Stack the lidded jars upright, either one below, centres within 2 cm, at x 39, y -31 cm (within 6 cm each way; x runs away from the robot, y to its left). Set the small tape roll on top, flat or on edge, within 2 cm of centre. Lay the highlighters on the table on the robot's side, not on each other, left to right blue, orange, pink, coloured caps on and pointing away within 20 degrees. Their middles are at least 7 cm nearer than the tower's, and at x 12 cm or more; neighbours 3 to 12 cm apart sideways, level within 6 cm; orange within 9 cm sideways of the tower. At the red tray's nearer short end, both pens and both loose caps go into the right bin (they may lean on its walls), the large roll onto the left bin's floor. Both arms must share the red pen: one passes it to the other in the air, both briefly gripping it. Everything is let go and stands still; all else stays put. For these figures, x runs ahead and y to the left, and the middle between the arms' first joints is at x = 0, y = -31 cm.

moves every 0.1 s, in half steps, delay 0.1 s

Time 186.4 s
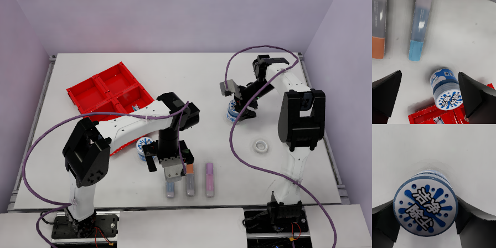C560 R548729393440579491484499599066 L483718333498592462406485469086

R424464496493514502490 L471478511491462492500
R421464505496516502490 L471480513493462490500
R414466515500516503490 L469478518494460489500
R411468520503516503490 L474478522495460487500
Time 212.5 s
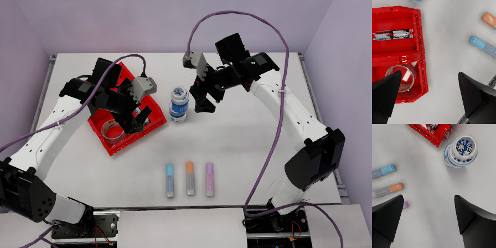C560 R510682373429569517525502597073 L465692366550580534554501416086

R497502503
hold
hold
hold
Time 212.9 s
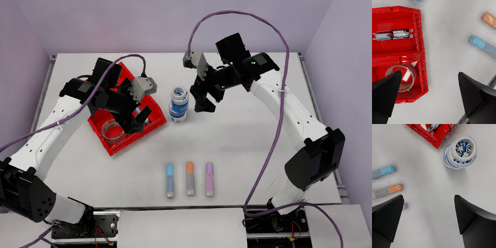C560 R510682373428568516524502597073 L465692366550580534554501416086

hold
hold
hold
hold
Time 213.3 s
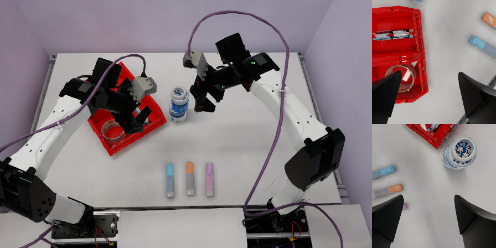C560 R510682373428568517524502597073 L465692366550580534554501416086

hold
hold
hold
hold
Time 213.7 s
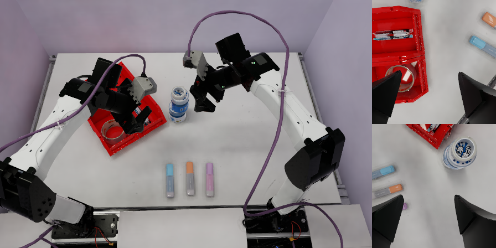C560 R510682373428568517524502597073 L465692366550580534554501416086

hold
hold
hold
hold
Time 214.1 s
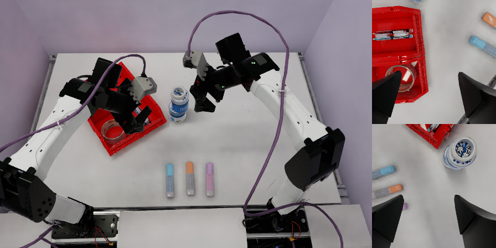C560 R510682373428568517524502597073 L465692366550579534554501416086

done
